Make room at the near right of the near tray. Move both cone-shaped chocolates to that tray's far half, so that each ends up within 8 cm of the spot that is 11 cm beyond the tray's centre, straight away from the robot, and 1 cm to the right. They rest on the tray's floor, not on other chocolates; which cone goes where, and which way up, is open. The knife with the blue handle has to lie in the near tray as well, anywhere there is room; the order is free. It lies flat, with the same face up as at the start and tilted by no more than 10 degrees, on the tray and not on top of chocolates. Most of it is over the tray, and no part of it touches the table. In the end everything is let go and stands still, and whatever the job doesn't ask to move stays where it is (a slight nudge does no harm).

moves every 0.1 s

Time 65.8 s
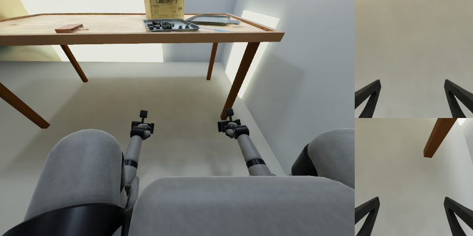C546 R585656384512564576598482500089e574604266 L444658383486566574598520501089e456604266

R500493500e500493500 L500493500e500493500 B500500499
R500485500e500486500 L499485500e499486500
R500480500e500481500 L499479500e499480500
R500479500e500479500 L499477501e500479500
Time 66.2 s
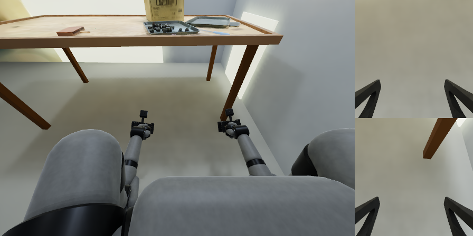C546 R585656384512564576598482500089e574604266 L444658383486566574598520501089e456604266

R500478500e500478500 L499477501e500478500
R500477500e500478500 L499477500e500478500
R500477500e500478500 L500477500e500478500
R500478500e500478500 L500477500e499478500
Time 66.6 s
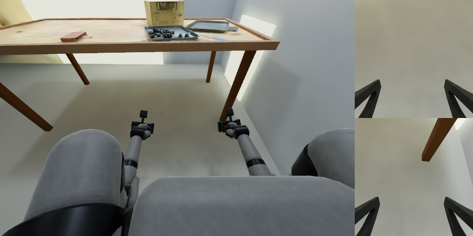C546 R585656384512564576598482500089e574604266 L443658383486566574598520501089e456604266

R500478500e500479500 L499476501e499478500
R500478500e500479500 L499476501e500479500
R500478500e500479500 L499477501e500479500
R500478500e500478500 L499477500e499478500
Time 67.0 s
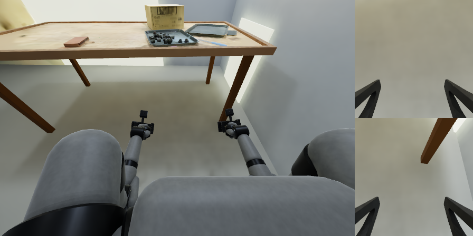C546 R585656384512564576598482500089e574604266 L443658383486566574598520501089e456604266

R500478500e500478500 L499477500e499478499
R500478500e500478500 L499477500e500478500
R500478500e500478500 L500477501e500478500
R500478500e500478500 L500476501e500478500
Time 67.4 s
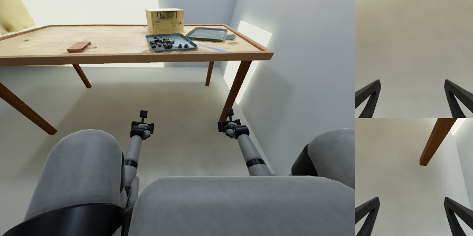C546 R585656384512564576598482500089e574604266 L443658383486566574598520501089e456604266

R500478500e500479500 L499477500e499478500
R500478500e500479500 L499477500e499479499
R500479500e500478500 L499477500e500478500
R501479500e500478500 L499477501e500478500
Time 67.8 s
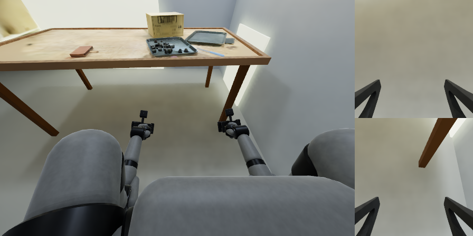C546 R585656384512564576598482500089e574605266 L443658383486566574598520501089e456604266

R500478500e500478500 L499476501e500478500
R500478500e500479500 L499477500e499478500
R500478500e500478500 L500477500e499478500
R500478501e500478500 L499476501e500478500
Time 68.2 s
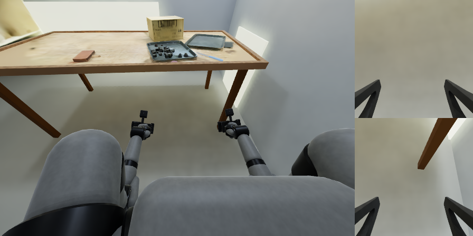C546 R585656384512564576598482500089e574604266 L443658383486566574598520501089e456604266

R500478501e500478500 L500476501e500479500
R500478500e500479500 L499477500e500479500
R500478500e500479500 L499477500e499478500
R500478500e500478500 L499477501e499478500
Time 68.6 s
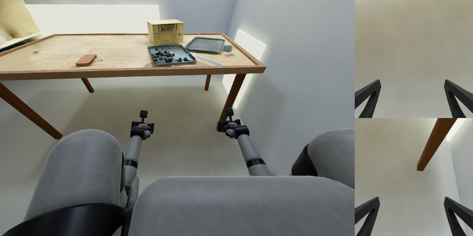C546 R585656384512564576598482500089e574604266 L443658383486566574598520501089e456604266

R500478500e500478500 L499476501e500478500
R500478500e500478500 L499476501e500478500
R500478500e500478500 L499477500e499478500
R500478500e500478500 L500477500e500478500
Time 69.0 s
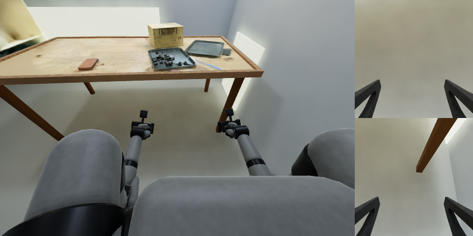C546 R585656384512564576598482500089e574604266 L443658383486566574598520501089e456604266

R500478500e500479500 L499477500e500478500
R500478500e500479500 L499477501e499478500
R500478500e500479500 L499476501e499478500
R500478500e500478500 L499477500e500478500
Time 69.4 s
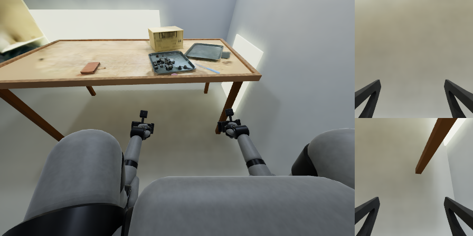C546 R585656384512564576598482500089e574604266 L443658383486566574598520501089e456604266

R500478500e500478500 L499477500e500478500
R500478500e500478500 L499476500e500478500
R500478500e500479500 L499477501e499479500
R500478500e500479500 L500477501e499478500
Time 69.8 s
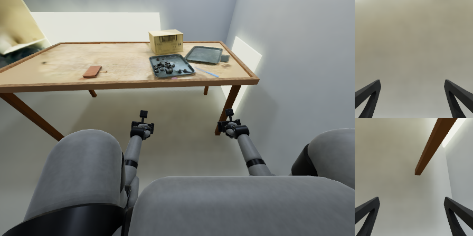C546 R585656384512564576598482500089e574604266 L443658383486566574598520501089e456604266

R500479500e500479500 L499477501e500478500
R500479500e500478500 L499476500e500478500
R500478500e500478500 L499477500e499478499
R500478500e500478500 L500477500e499478500
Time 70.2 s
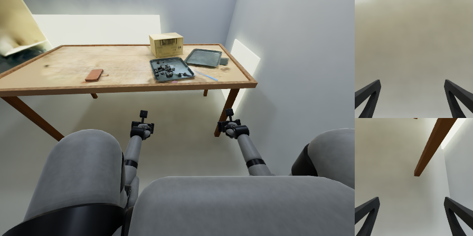C546 R585656384512564576598482500089e574604266 L443658383486566574598520501089e456604266

R500478500e500478500 L499477501e500478500
R500478500e500478500 L499476501e500478500
R500478500e500479500 L499477500e499478500
R500478500e500479500 L500477500e499479499
